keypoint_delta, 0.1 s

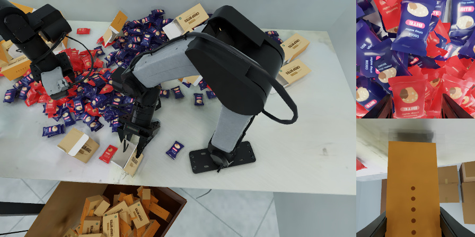R -128 524 153, -31 62 -72, 92 0 -40, 41. L -358 511 369, 1 100 1, -87 1 -49, 45. Camera 599, 0 90 43, 100 0 0

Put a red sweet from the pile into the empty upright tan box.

R501503500506504500498503504 L504498497510502508502498503
